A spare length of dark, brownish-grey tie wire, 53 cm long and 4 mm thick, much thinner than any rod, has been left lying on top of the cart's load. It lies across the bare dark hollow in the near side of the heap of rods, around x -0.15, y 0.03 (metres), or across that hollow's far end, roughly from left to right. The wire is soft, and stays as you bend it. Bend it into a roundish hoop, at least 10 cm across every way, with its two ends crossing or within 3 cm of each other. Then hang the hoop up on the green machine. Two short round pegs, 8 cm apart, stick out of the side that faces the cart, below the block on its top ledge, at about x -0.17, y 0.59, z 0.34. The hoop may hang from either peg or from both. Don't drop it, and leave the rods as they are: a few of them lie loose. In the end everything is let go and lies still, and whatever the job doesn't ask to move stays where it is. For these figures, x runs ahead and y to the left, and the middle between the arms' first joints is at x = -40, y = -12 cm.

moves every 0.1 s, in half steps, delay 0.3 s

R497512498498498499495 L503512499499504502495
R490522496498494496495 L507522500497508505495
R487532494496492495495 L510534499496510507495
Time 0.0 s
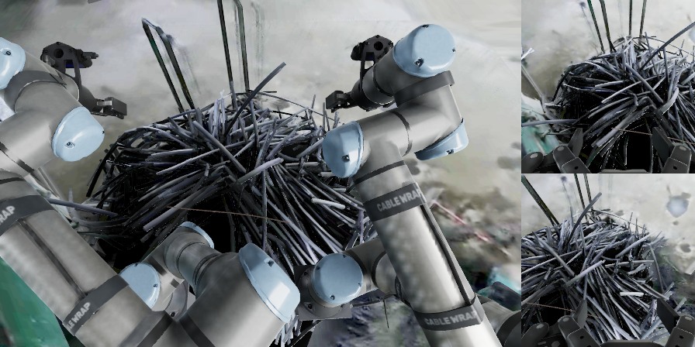C558 R563629383496588548600502504088 L410628376496587549600502505088

R484540492496488495490 L512540500495514509490
R484544492495488492500 L512544500493514507500
R482546491495488492500 L513544498492516509500
R481544493495488492500 L513544498492516509500
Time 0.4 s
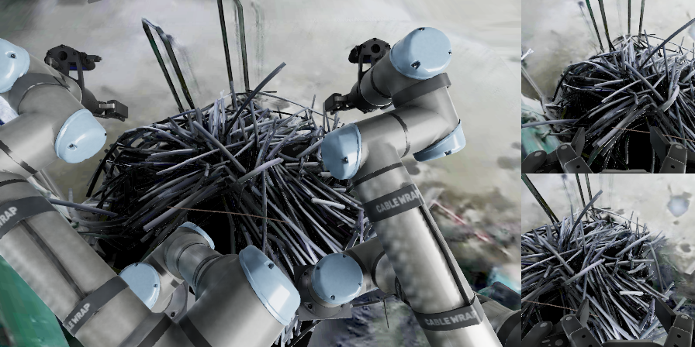C558 R563631383496588547600502506083 L410630376496587548600503503083

R481544493495488492500 L513546498492516509500
R481544493494488494500 L512546500495516509500
R481546493494486494500 L512548500495514509500
R482546491494486494500 L512548500495514509500
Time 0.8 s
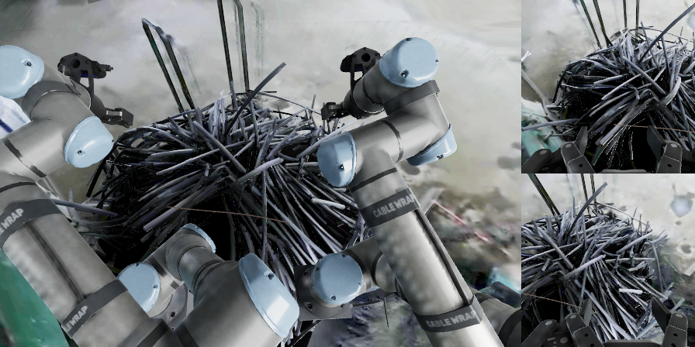C558 R561637382496589545599499511078 L412635375496589546600507496078

R482546491496486495500 L514546499494514510500
R482546491497488493500 L514546499492516509500
R482546491497488493500 L514546499492516509500
R481546493495488492495 L513546498492516509495
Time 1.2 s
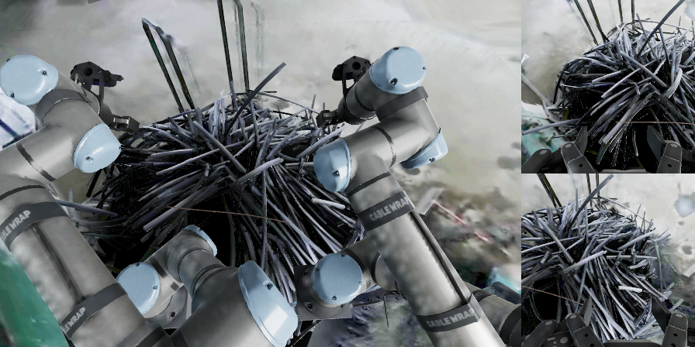C558 R558642381496590543599497516078 L413641375495590544599510490078

R481546493495488492495 L512548500492516509495
R481546493494488494495 L512548500495516509495
R481546493494488494490 L512548500495516509490
R482546491494486494500 L513548498495516509500
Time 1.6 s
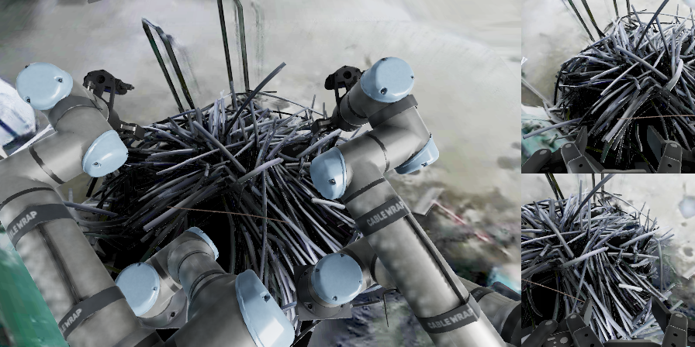C558 R556648380496591541598494521078 L415646375495591542598514483078

R482546491495486492500 L514546499492516509500
R482546491495486492500 L513546498492514509500
R482546491495488492500 L514546499492514509500
R481546493495488492500 L512546500492514509500
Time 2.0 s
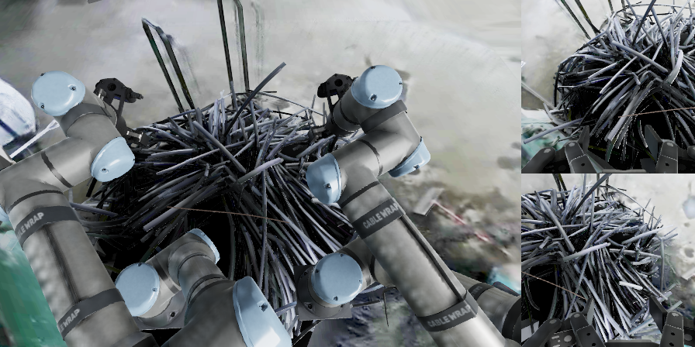C558 R554653379497592539596492526071 L416652375494591540596517477071

R481546493494488494500 L512546500494516510500
R481546493494488494500 L512548500494516510500
R481546493494488494500 L513548498495516509500
R482548491495486492500 L514548499493516507500
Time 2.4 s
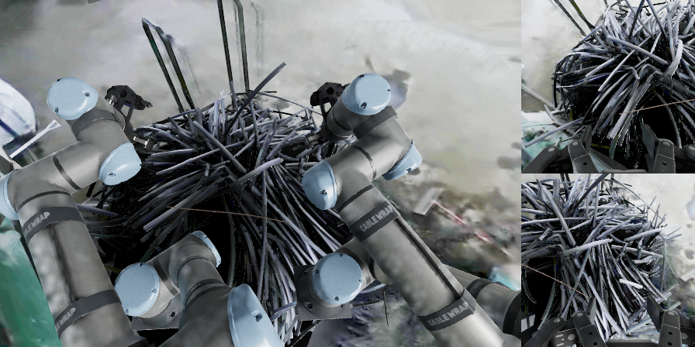C558 R552658378498593537595490531068 L418657375493592537594519470068

R482546491495486492500 L514546499493516507500
R482546491495486492495 L514546499493516507495
R482546491495488492495 L512546500492516509495
R481546493494488494495 L512548500494516510495
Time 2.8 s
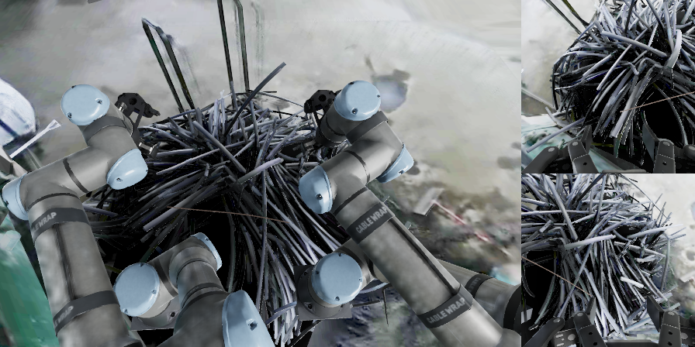C558 R550664377498594535593488536068 L419663375492593536591522464068

R481548493494488494490 L512548500494514510490
R481548493494488494500 L513548498494514510500
R481548493494488494500 L513548498492514509500
R482546491495488492500 L513546498492516509500
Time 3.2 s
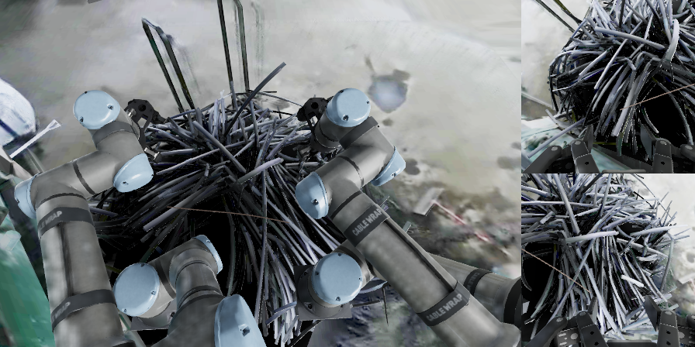C558 R548669376499594533590487541063 L421668375491594533587524457063

R482546491495486492500 L513546498493516507500
R482546491495486492500 L514546499493516507500
R482546491495486492500 L514546499495516509500
R481546493495488492500 L514546499494516510500
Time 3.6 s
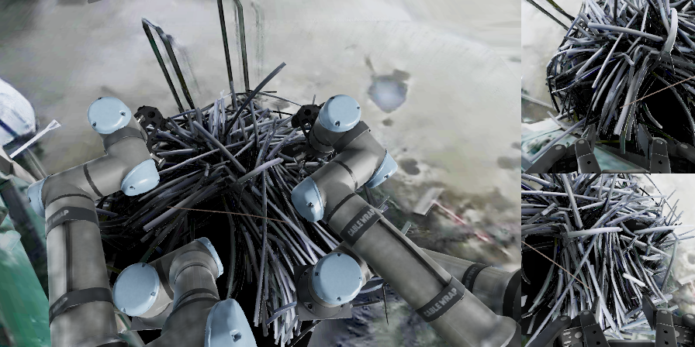C558 R545675375500595531588485546058 L422674375489594531583526451058

R481548493494488494500 L512548500494516510500
R481548493494488494500 L512548500492516509500
R484546492494488494500 L512546500492514509500
R482546491494488494495 L513546498492514509495
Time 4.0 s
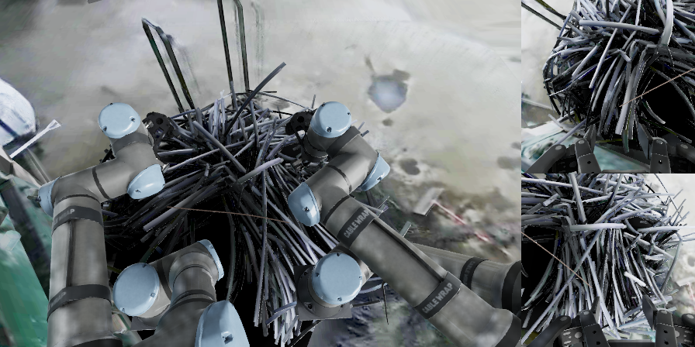C558 R543680374501596529585484551058 L424679375488595530579527445058

R482546491495488492495 L513546498493514507495
R482546491495486492495 L513546498495516509495
R482546491495486492490 L514548499495516509490
R482548491495486492500 L514548499494516510500
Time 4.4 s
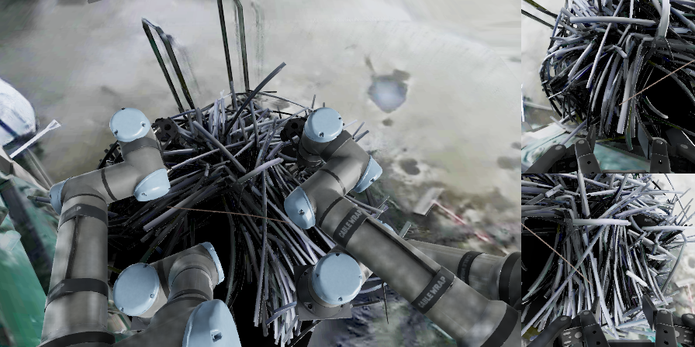C558 R541686373502596527582483555058 L425685374486595527575529440058

R482548491494486494500 L514548499492516509500
R481546493494488494500 L513546498492516509500
R481546493494488494500 L512546500492516509500
R481546493494488494500 L512546500492516509500
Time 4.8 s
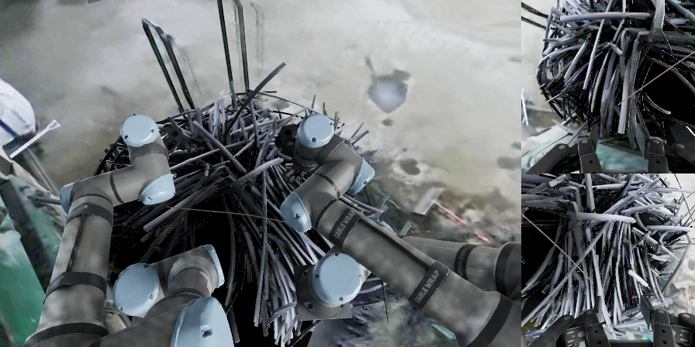C558 R539691372504597525578482560051 L427690374484595526569530434051

R482546491495488492500 L512546500494516510500
R482546491495488492500 L513546498495516509500
R482548491495488492500 L513546498495516509500
R482548491495486492500 L513548498493516507500
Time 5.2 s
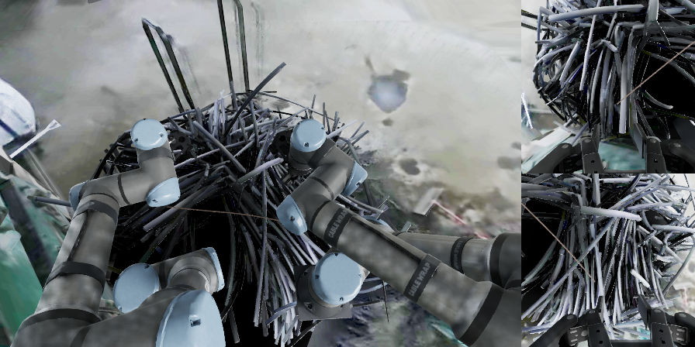C558 R537697371505597523574481564047 L428696374482595524564530429048

R484546492496486495500 L513546498493514507500
R484546492496486495495 L513546498492514509495
R484546492496488495495 L514546499492514509495
R482546491494488494495 L514546499494516510495
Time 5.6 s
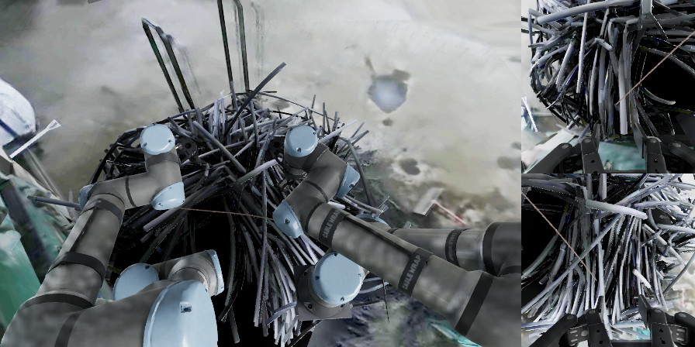C558 R535702370507598521571480568047 L430701374480595523558530424048

R482546491495488492490 L514548499494516510490
R482546491495488492500 L513548498494516510500
R482546491495486492500 L513548498494516510500
R482546491495488492500 L513546498493516507500
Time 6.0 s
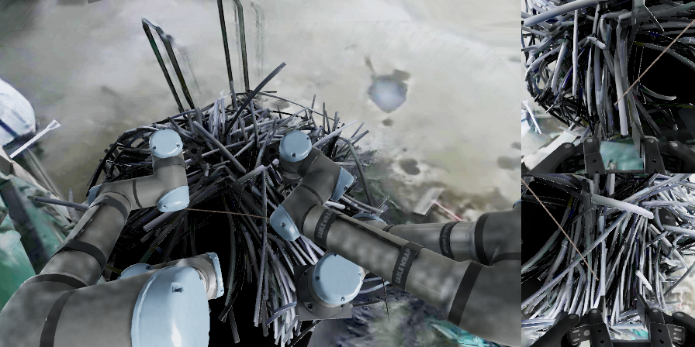C558 R533708369508598520566480572043 L431707374478595521552530420043

R482546491495488492500 L513546498493516507500
R482546491494488494500 L512546500493516507500
R482546491494488494500 L512546500492514509500
R482546491494486494500 L512546500494514510500
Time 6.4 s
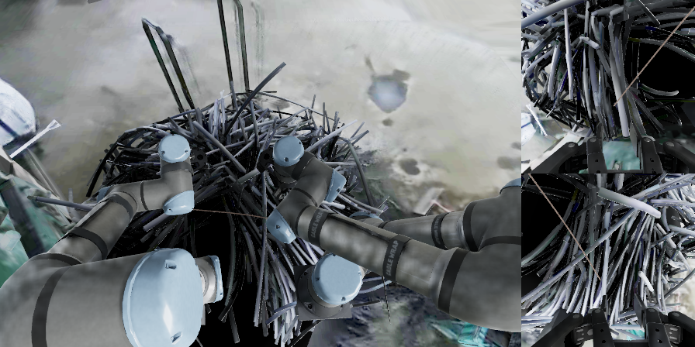C558 R530713368510598518562480576037 L433712374476595520546530416038

R482548491494486494500 L513546498494514510500
R482548491495486492500 L514546499494516510500
R482546491495488492500 L513546498494516510500
R482546491495488492495 L513546498492516509495
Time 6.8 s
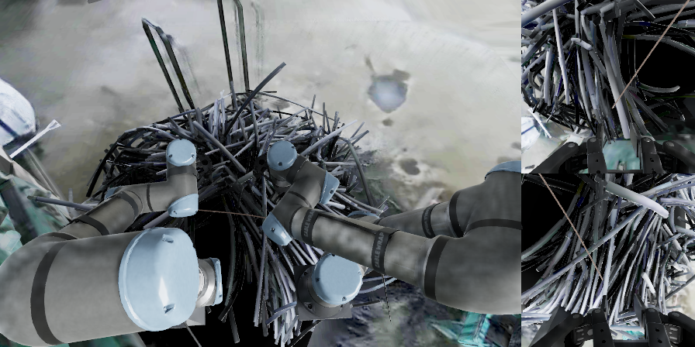C558 R529718367511598517558480579037 L434717374474595519540529413038

R484546492495488492495 L513546498493516507495
R484546492495488492495 L512546500493516507495
R484546492494486494490 L512546500493516507490
R484548492494486494500 L512548500494516510500
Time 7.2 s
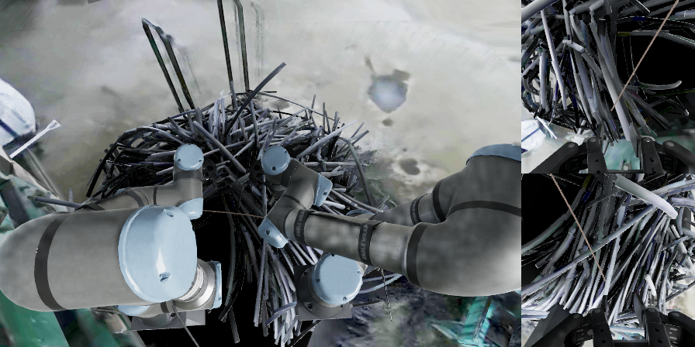C558 R526724366513598515553480583037 L436723374471594518532528410038

R484548492494486494500 L512548500494516510500
R484546492494488494500 L510546499494514510500
R485546493495488492500 L510546499492514509500
R488546493495488492500 L507546500492514509500
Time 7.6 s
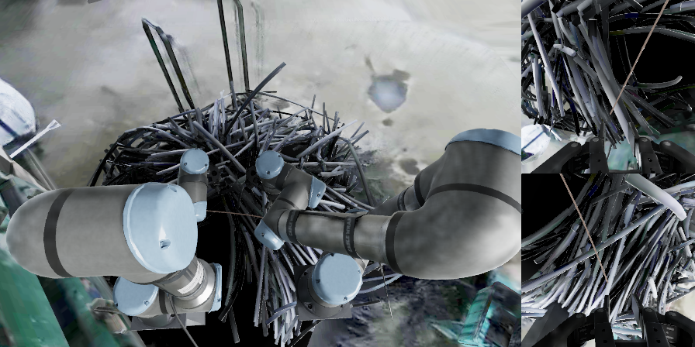C558 R524729366515598514548480586030 L437729374469593518526526407030

R490548494495488492500 L507546500492516509500
R491548495495486492500 L504546500493516507500
R491548495494486494500 L503548502495516509500
R491548495494486494500 L503548502495516509500
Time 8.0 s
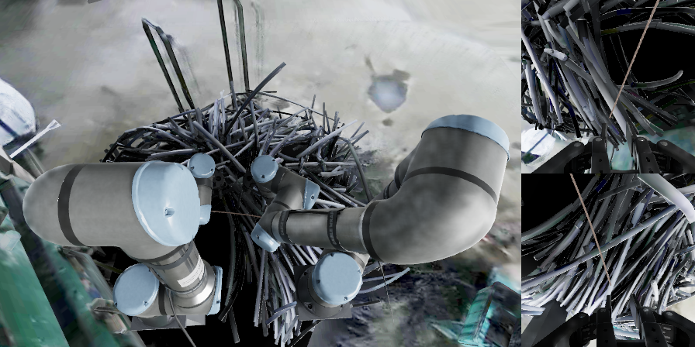C558 R523734365517598513544481588027 L438734374467593517520524405028

R491544495496488495500 L504542500495514509500
R493544496496490495500 L502542501495512509500
R497544498496490495500 L499544502496512507500
R498546499496492495500 L496546502496512507500
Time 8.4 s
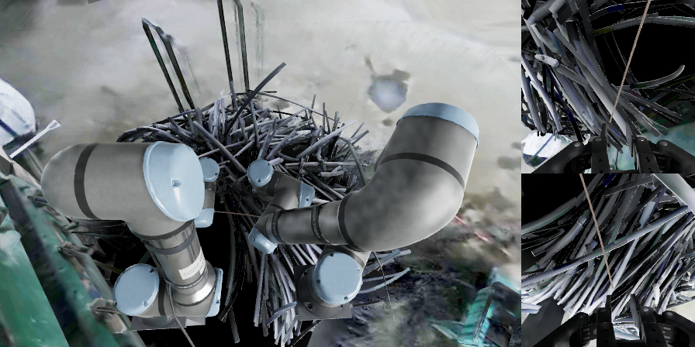C558 R521741364519597511538482591027 L439740374464592517512522403028

R501548498496492495500 L494546506496512507500
R503550499496492495500 L492548505494510506500
R503550499496492495500 L493548503494510506500
R503550499496492495500 L492548505494510506500
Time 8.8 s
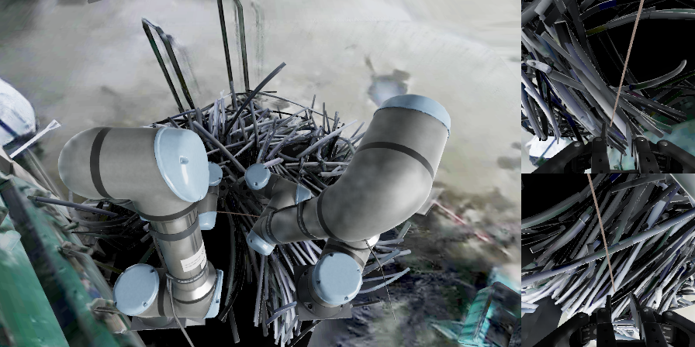C558 R521745364521597511534483592027 L439744374462591517507521402028

R503548499498492496500 L492544505497510505500
R504544500498492496500 L492542505497510505500
R504542500498492496500 L492538505497508505500
R506538501498492496500 L492536505497508505500
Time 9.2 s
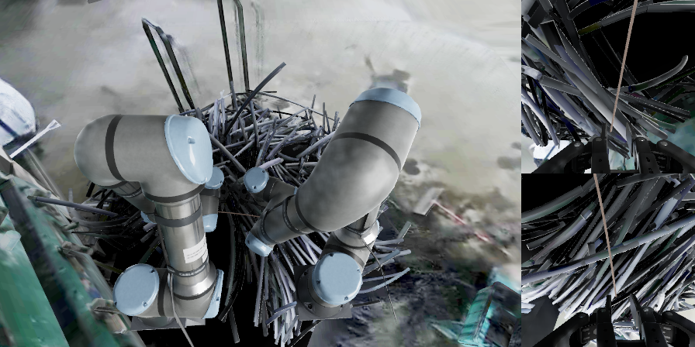C558 R521752364522597510530484594027 L438751375461591516502518402028

R506534501498494496500 L491532506497506505500
R506530501498494496500 L492530505498506503500
R506528501 L492526505498506503500
R503526502 L492524505498506503500
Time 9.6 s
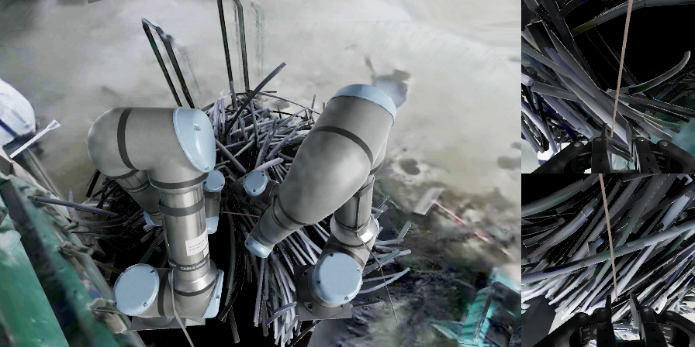C558 R521757364523597509527484595027 L437756375460590516498517401028

R503522502499496497500 L492520505498504503500
R503520502 L492518505
R501518503 L493518503499504502500
R501516503498496499500 L493516503
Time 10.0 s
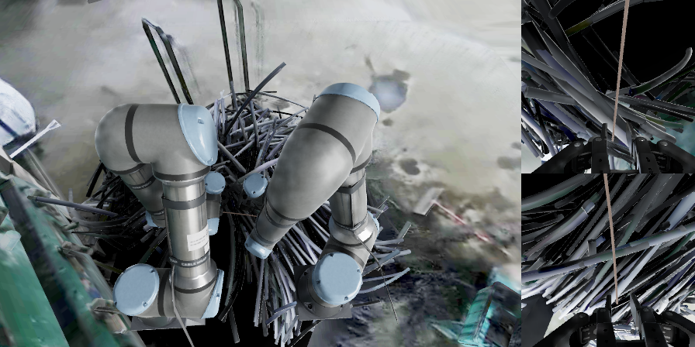C558 R522760364525597509525485596027 L436759375459590516495516401028

R501516503 L493514503499504502500
R501514503 L496512502
R502512501 L496512502
R502512501 L496510502
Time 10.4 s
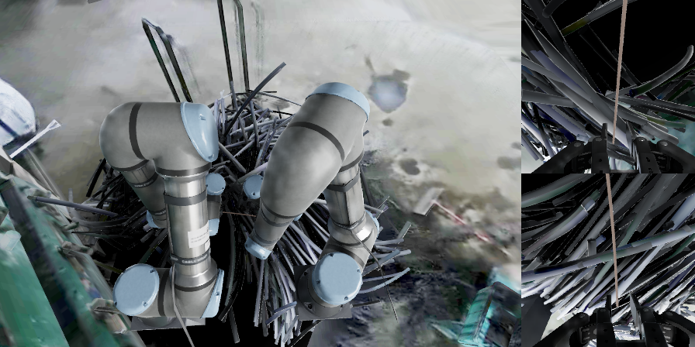C558 R523762364525596509524485596027 L436761376458589517493515401028

R500510500 L496510502499502502500
R500510500498498499500 L496510502
R500510500 L496508502
R502508501 L496508502
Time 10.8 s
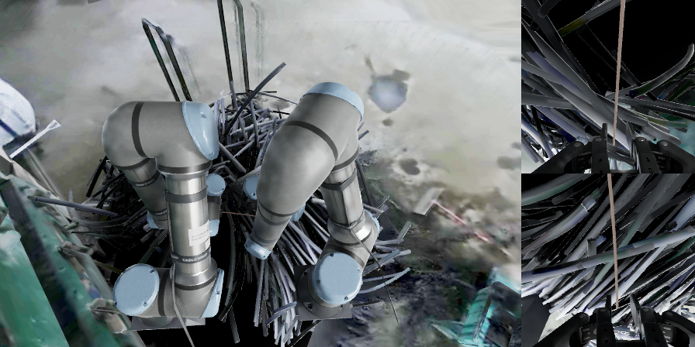C558 R523764364525596509523485596027 L435762376458589517492515401028

R499508502 L496508502499502502500
R501508503 L496508502
R499508502501498498500 L496508502
R499508502 L496508502
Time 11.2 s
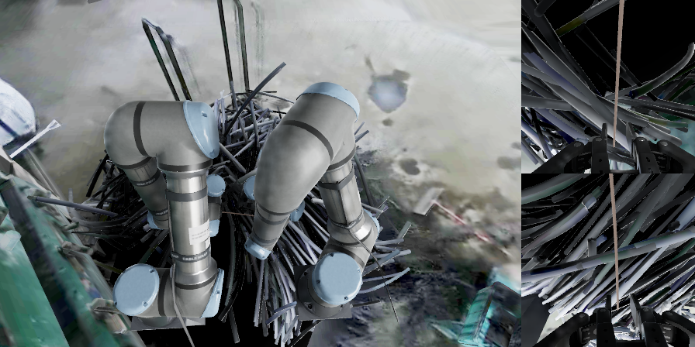C558 R523765364526596508522486596027 L435763376458589517491514401028

R500508500 L496508502499502502500
R499508502 L496508502
R500506500 L498506503
R500504500 L498504503
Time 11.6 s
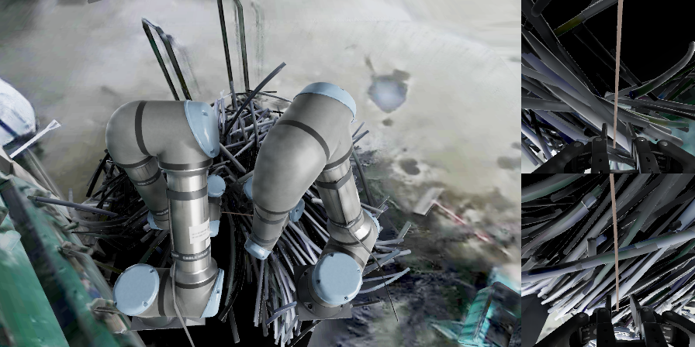C558 R523766364526596509522486597027 L435764376457589516490514401028

hold
hold
hold
R502504501 L497502501
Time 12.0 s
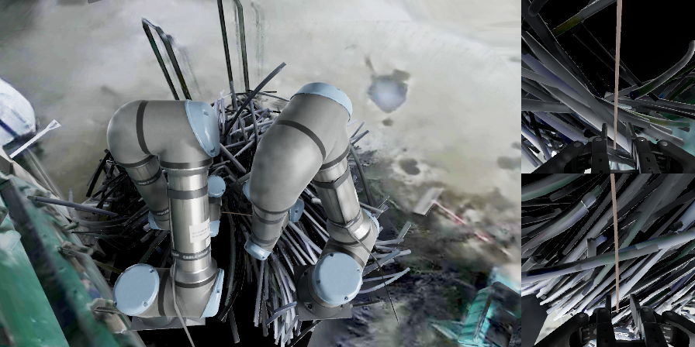C558 R523767364526596509521485597027 L434765376457589516490513401028

R502504501 L497504501
R502506501 L497504501
R502506501 L497506501
R503508499 L497506501
R503508499 L497506501
R504508500 L497506501
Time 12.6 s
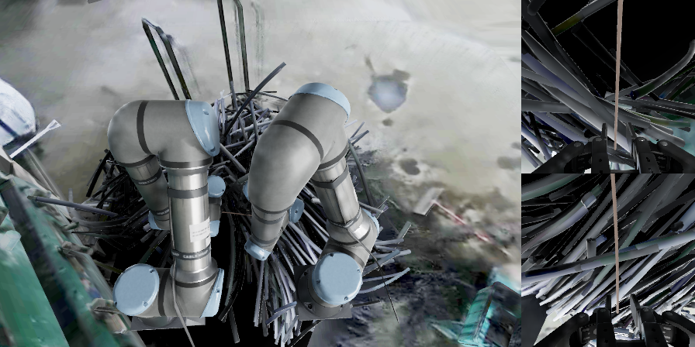C558 R523767364526596509521485597027 L434766376457589516490513401028

R504508500 L496508500
R504508500498498499500 L496508500
R503508502 L494508501
R502508501 L496508502
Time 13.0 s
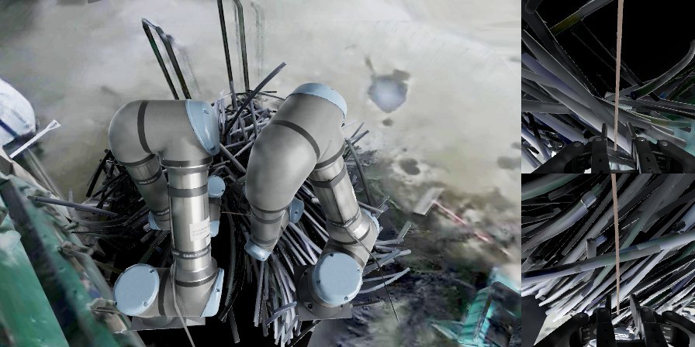C558 R523768364526596509521485597027 L434766377457589516490513401028

R502508501 L497506501
R502508501 L497506501
R502506501 L497506501
R502506501 L497506501
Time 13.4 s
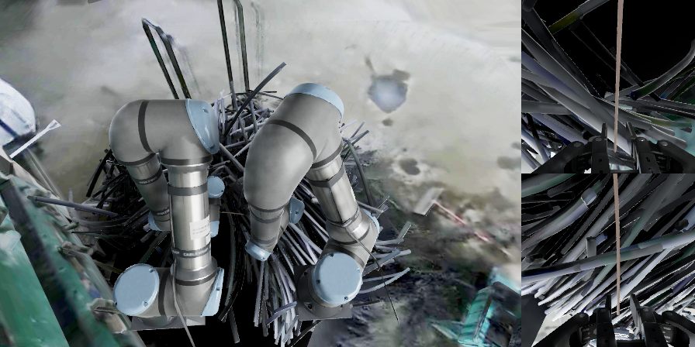C558 R524769364527596509520486597027 L433767377457589516490513401028

R502506501 L497506501
R502506501 L497506501
R502508501 L497506501
R502508501 L497508501
